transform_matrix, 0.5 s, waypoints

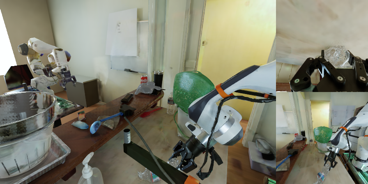R 445 129 60, 45 44 -78, -70 72 0, 60. Camera 259 590 580, 61 -72 -34, -76 -65 0
matrix: -0.557 -0.697 0.452 0.445 -0.542 0.717 0.438 0.129 -0.629 -0.001 -0.777 0.060; gripper: 0.060

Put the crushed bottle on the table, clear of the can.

matrix: -0.549 -0.702 0.454 0.452 -0.533 0.712 0.457 0.133 -0.644 0.009 -0.765 0.040; gripper: 0.021
